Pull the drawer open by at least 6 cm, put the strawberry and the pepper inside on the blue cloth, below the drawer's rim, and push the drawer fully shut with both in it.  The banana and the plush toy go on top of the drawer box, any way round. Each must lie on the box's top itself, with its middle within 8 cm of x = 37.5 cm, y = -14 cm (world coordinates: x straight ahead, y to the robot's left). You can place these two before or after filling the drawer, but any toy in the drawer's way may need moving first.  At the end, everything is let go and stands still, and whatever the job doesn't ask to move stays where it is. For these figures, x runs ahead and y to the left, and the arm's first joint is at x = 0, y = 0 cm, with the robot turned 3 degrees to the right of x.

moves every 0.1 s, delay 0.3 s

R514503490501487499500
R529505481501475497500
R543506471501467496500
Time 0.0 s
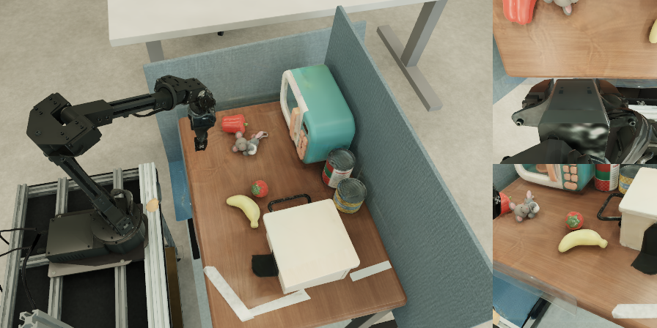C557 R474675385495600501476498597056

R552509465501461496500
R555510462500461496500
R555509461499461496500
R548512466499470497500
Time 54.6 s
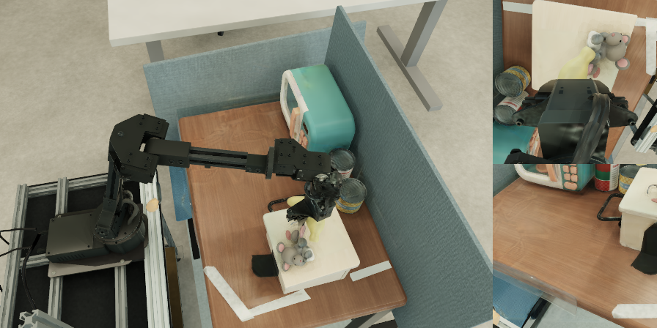C557 R537660326502600497591500541040

R504523500
R502519501
R500513501
R500508501
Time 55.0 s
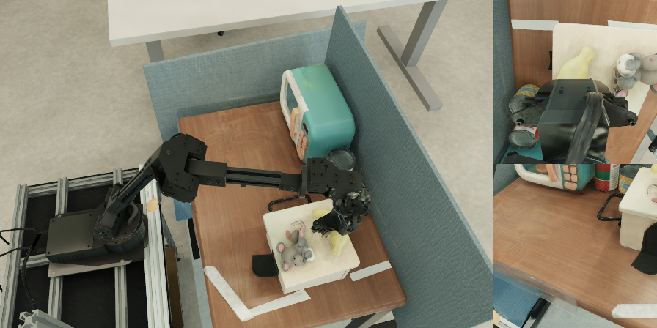C557 R544668324500600497593501537040

R500505501
R500505501
R501504501
R501505501
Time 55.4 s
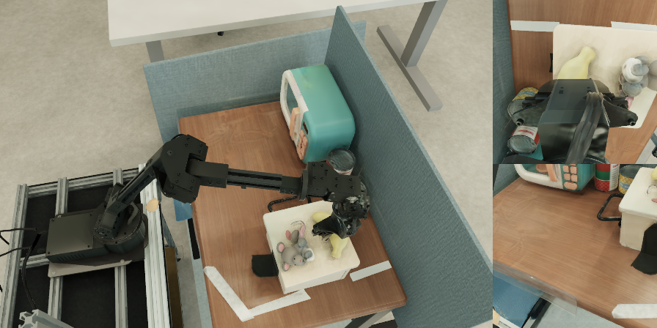C557 R544670324499600497593502537040

R500504501
hold
hold
R500501500500500500515
R500500500500500500515
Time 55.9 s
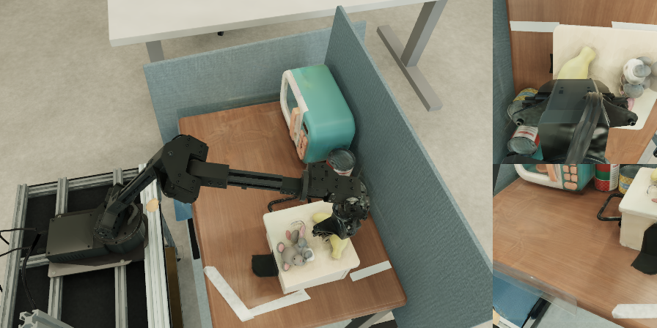C557 R544671324500600497593501536040

R500500501500500500511
hold
hold
hold
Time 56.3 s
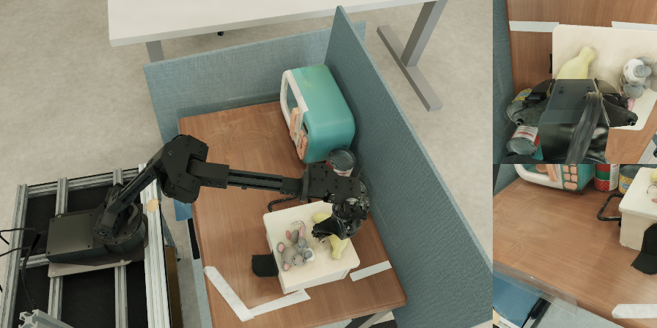C557 R544671324499600497593502536053

hold
R499483500
R499467501
R489463509
R480468517
R473475521
R472482525
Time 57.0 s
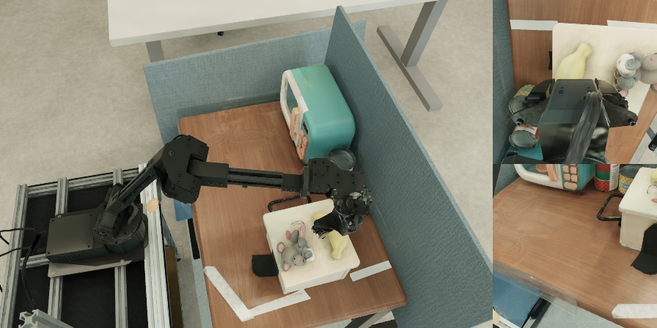C557 R543664325499600497594502535053

R483489517
R495493506
R500498501
hold
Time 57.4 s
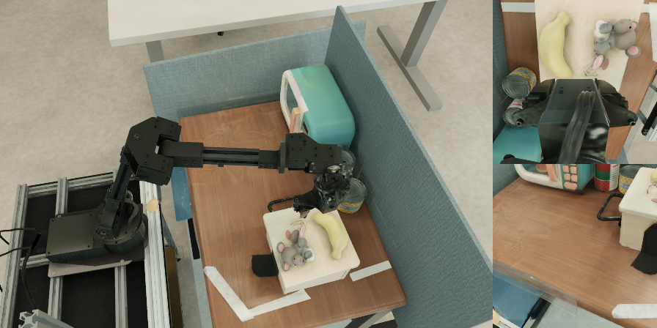C557 R533657332498600497594503535053

hold
hold
hold
hold
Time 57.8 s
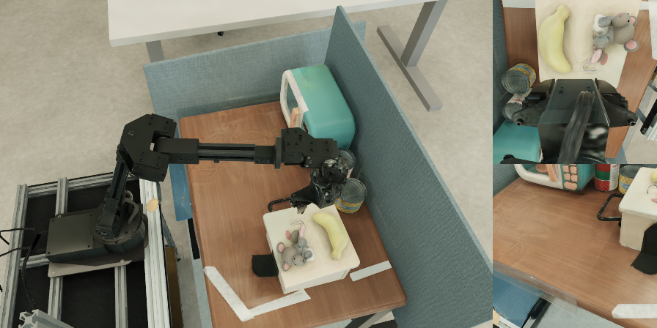C557 R533657332498600497593503535053

hold
hold
hold
hold
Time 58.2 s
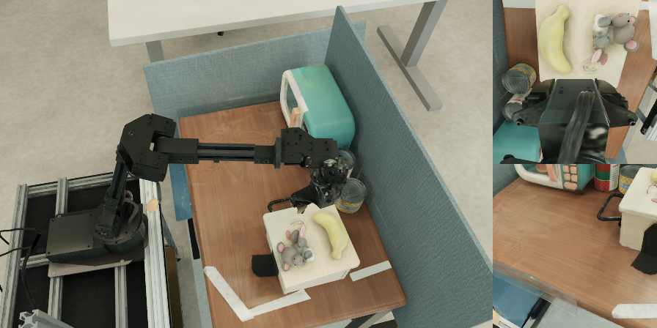C557 R533657332498600497593503535053

hold
hold
hold
hold
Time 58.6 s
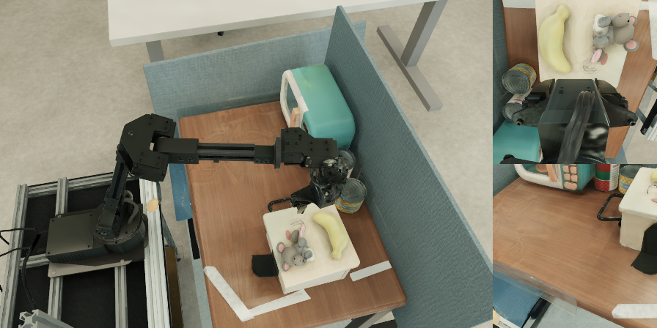C557 R533657332498600497593503535053

done
